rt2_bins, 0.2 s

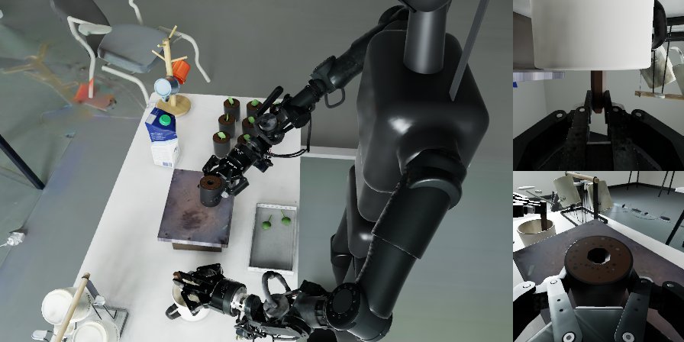R 461 1 128, 57 76 -31, 80 -60 1, 63. L 478 272 127, 91 -34 -24, 35 94 0, 17. Camera 240 753 1057, 8 -67 -73, -99 -12 0

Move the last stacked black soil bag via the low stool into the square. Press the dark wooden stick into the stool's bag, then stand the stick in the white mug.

0 128 128 128 128 128 128 104 131 127 119 128 128 128 246
